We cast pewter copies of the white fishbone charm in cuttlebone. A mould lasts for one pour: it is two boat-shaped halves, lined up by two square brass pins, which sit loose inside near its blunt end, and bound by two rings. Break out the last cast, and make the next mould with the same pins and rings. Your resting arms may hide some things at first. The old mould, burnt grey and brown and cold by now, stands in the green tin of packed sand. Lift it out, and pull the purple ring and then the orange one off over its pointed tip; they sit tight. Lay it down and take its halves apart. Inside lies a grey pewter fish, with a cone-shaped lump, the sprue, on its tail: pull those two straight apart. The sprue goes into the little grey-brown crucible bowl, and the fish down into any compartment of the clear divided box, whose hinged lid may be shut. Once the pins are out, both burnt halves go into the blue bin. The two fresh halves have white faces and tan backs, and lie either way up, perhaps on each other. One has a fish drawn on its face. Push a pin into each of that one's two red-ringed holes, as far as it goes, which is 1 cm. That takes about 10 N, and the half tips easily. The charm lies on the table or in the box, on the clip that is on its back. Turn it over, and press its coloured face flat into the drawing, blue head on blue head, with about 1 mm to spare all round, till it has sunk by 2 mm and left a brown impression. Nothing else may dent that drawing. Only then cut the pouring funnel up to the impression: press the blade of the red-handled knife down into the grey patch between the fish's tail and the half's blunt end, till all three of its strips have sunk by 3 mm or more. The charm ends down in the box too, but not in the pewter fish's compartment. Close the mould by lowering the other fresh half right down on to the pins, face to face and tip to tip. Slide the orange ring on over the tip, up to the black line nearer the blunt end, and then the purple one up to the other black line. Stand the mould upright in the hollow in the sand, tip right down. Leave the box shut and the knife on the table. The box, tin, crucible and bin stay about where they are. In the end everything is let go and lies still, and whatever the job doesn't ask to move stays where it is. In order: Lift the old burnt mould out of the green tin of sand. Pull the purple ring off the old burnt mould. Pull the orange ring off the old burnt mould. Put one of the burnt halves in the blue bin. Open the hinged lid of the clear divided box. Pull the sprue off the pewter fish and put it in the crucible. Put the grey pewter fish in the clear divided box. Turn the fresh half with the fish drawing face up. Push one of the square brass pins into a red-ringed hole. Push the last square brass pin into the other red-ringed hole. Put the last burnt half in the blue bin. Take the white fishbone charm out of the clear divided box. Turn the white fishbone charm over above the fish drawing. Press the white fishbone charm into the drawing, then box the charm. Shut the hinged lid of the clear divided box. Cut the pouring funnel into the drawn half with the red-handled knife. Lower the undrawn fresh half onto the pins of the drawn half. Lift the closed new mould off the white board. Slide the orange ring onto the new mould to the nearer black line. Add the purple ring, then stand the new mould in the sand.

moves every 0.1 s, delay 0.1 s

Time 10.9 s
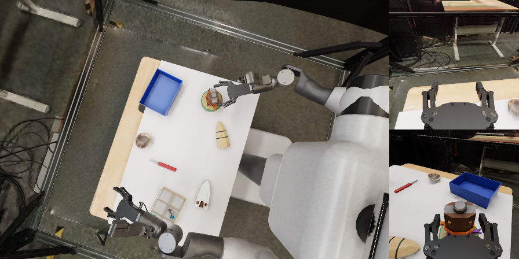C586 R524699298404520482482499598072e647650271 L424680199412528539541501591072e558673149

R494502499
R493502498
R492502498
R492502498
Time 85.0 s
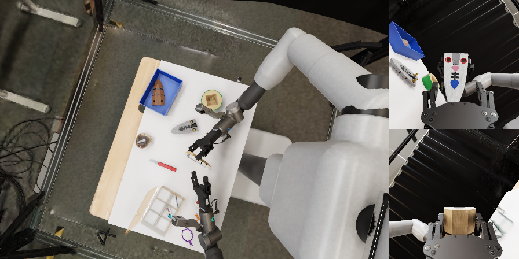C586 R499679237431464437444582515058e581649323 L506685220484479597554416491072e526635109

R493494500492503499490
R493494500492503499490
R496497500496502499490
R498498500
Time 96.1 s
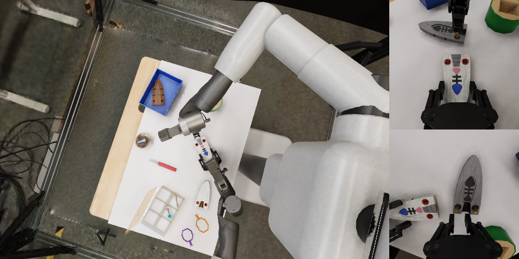C586 R502716265500600500465500594020e548621323 L515723238464563570589499546049e515641126

L498500499
L498500499
R499506499500503501500 L499500499
R499511498499505501500 L499500499
R501513499499505501500
R500511500500505501500
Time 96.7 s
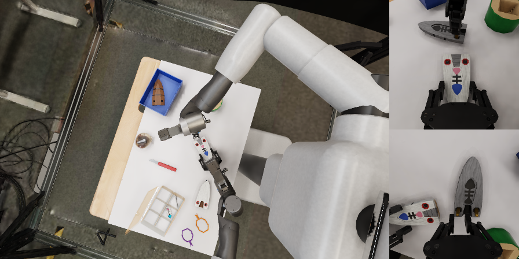C586 R501719265498600499470500595020e548622323 L515723238465563569589499546049e515641126

R501507500
R501506500
R501507500
R500509500
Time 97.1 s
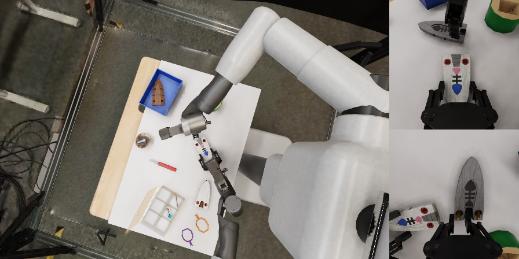C586 R501721264497600500472500596020e549624323 L514723238464563569589499546049e515641126

R500509500
R501506501
R501503501500501500480
R500502501500501500480
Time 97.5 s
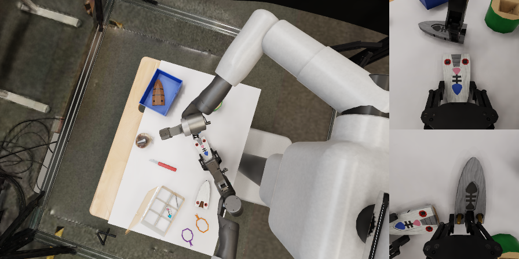C586 R501723264497600499472500596015e549625322 L514723238464563569589499546049e515641126

R501501501500500500490
R501501501500500500494
R501501501500500500494
R501501501500500500494
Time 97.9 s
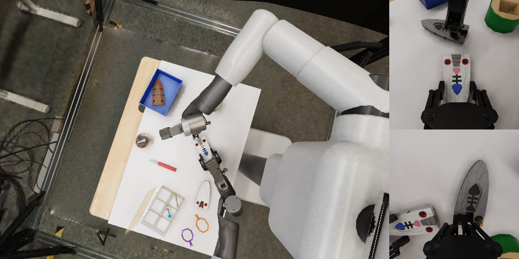C586 R501723264497600499473500596006e549625322 L514723238464563569589499546049e515641126

hold
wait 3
R501493500
R501484500
R505474491500496500494
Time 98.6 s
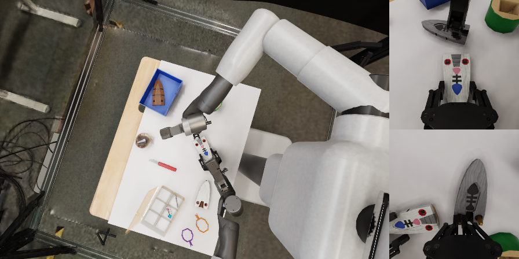C586 R502722265498600500473500596006e549624323 L514723238464563569589499546049e515641126

R510469483500492500494
R516480477499489499494
R516492478500489500494
R516498481500491500494
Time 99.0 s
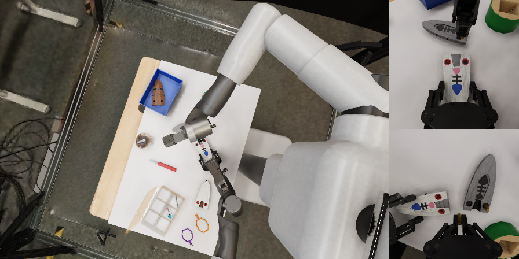C586 R508714258499600500461500592006e547620323 L514723238464563569589499546049e515641126

R513498483500493499494e489491493
R508499489500495499494e489489494
R503502494500497501494
R501506497500498501494
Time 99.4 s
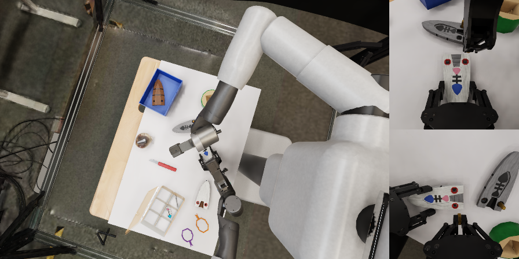C586 R512714254500600500455500589006e545619321 L514723238464563569589499546048e515641126

R502507495
R502507496
R501507497500499500494
R501506497e495499495
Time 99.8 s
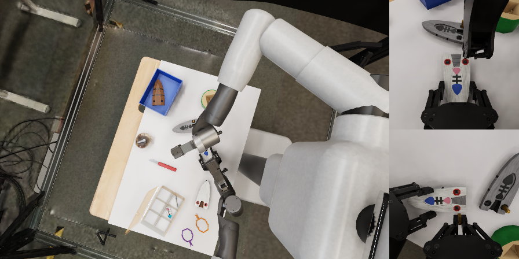C586 R513718252500600500454500589006e544621320 L514723238464563569589499546048e515641126

R501506496500498500495e495498495
R499503498
R498500499
R498499499
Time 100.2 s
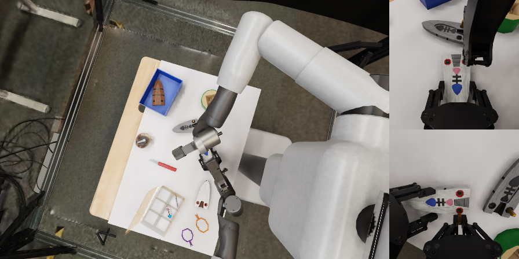C586 R513719252500600500452500588006e543621318 L514723238464563569589499546048e515641126

R498499499
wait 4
R499502500501500499495
R498505500
R499506501
R501507501
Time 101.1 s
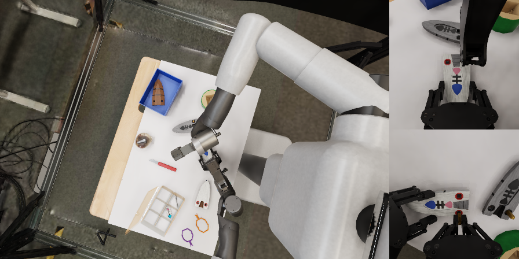C586 R512720252500600500452500588006e542621317 L514723238464563569589499546048e515641126

R503507500
R502506500
R502506500
R502507500
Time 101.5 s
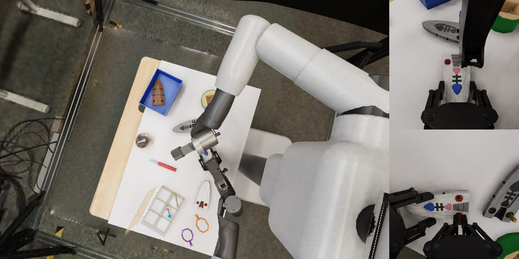C586 R512722251500600500452500588006e542622317 L514723238464563569589500546048e515641126

R502508501
R502508501
R502506501
R502504501
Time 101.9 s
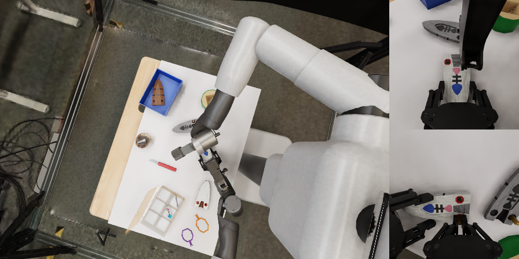C586 R512723251501600500452500587006e542623317 L514723238464563569589500546048e515641126

R502504501
R502504501
R502504501
R502504501
R502504501
R502504501
R501502501
R500499500
R500500500500500500514
R500500500500500500511
R500500500500500500509
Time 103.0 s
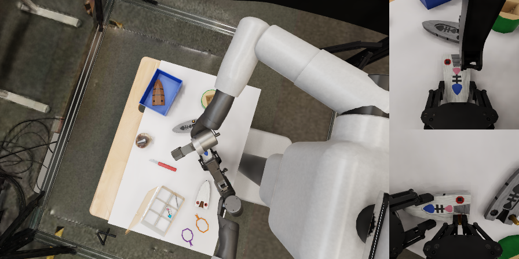C586 R512723251500600500451500587016e542623317 L514723238464563569589499546048e515641126

hold
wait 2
R500487501
R500473501
R491470511496503505500
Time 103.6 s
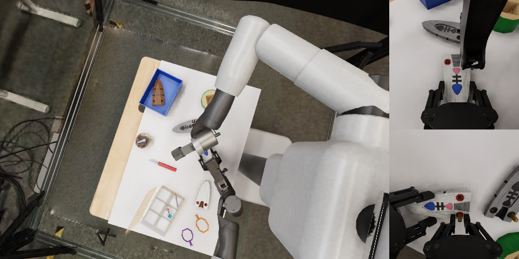C586 R512718251501600501452500588017e544621319 L514723238464563569589499546048e515641126

R484474521493506508500
R482487531495509505500
R482496528498509502500
R484502527500508500500
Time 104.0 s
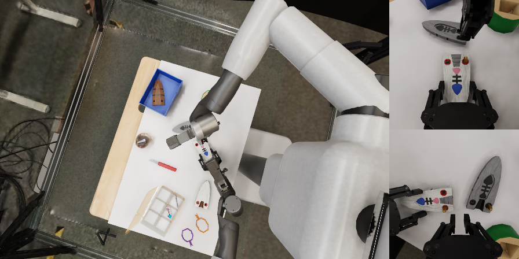C586 R506713261494600494461503592017e550616326 L514723238464563569589499546048e515641126

R489501516500505500500
R491503514502504499500
R492504513502504498500
R492505513502504498500
